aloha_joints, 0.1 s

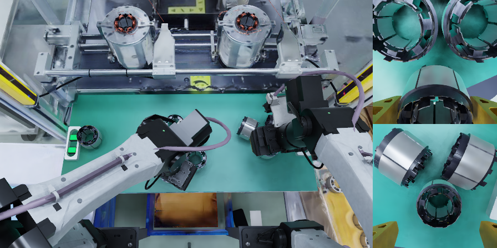R joints 2 75 48 -53 -1 -7, 241 -217 90, 19 3 -98, 17 -99 0, 76. L joints -48 89 55 -55 0 -17, 174 44 63, 1 0 -100, -51 -86 0, 60. Camera 52 6 722, 35 0 -94, -1 -100 0
[-0.831, 1.554, 0.960, -0.968, 0.000, -0.289, 0.64, 0.043, 1.303, 0.838, -0.921, -0.012, -0.122, 0.81]

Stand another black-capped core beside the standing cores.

[-0.840, 1.575, 0.947, -0.952, 0.007, -0.306, 0.20, 0.038, 1.312, 0.809, -0.901, -0.009, -0.101, 0.81]
